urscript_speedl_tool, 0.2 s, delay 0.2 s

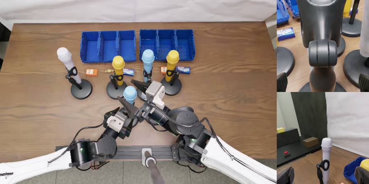R -37 438 142, -81 -12 57, 55 15 82, 67. L -63 663 106, 48 36 80, 86 -1 -52, 76. Camera 791, -1 95 30, 100 1 0

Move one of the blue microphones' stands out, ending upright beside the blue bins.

speedl(in_tool([-0.003, -0.001, -0.001, 0.02, 0.02, -0.01]), a=5) # right
rq_move(74) # right
speedl(in_tool([0.000, 0.001, 0.000, 0.00, 0.00, 0.00]), a=5) # left
rq_move(52) # left
